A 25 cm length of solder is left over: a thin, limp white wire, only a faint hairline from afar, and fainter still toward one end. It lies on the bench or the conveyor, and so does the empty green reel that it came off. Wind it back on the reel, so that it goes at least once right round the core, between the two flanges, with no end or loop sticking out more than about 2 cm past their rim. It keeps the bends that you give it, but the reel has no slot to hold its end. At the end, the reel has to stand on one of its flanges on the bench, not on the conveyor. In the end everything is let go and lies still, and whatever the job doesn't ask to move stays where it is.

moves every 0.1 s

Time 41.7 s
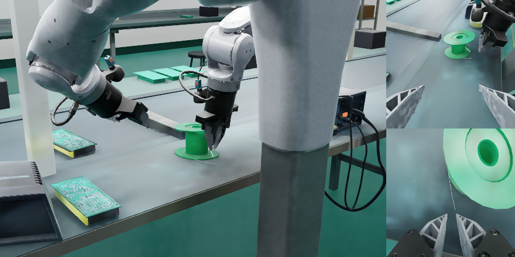C518 R508602522489599509562500578013e554518581 L463579499539567563585500447082e474494404

R497513505502501502500
R499513504
R499511502501501501500
R500510501e492494497
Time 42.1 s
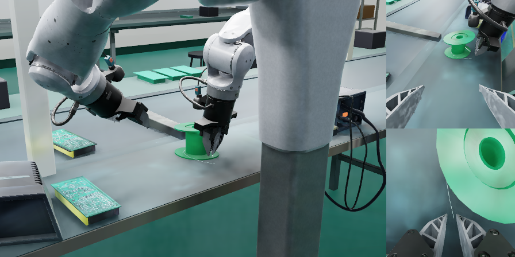C518 R507607523487599511564500577013e552517581 L463579499539567563585500447082e474494404

R501506499e491491497
R499504503
R499506502501501501500
R500508502
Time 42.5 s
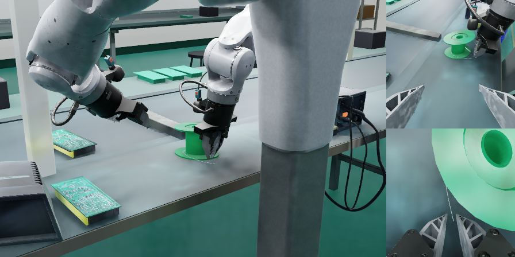C518 R507609524486598512564500577013e550515580 L463579499539567563585500447082e474494404

R500508500
R500504500e496497498
R501502499e496496499
hold
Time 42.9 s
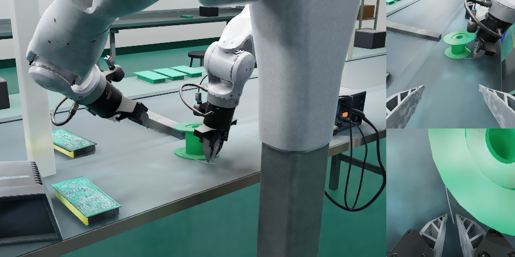C518 R507610524486598512564500577013e549515579 L463579499539567563585500447082e474494404

hold
hold
R500500500500501501500
R499501500
hold
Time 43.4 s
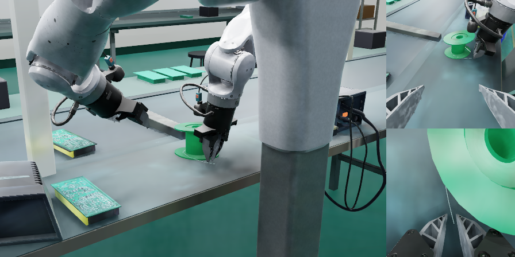C518 R506611524485598512565500576013e549515579 L463579499539567563585500447082e474494404

R500502500
R500502500
R500502500
R500502500
R500502500
R500502500e496497499
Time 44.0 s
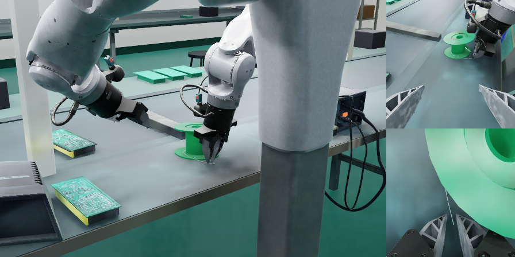C518 R506611524485598512565500576013e549515579 L463579499539567563585500447082e474494404

R500502499e496496498
R499502501
R499502501
R500502501
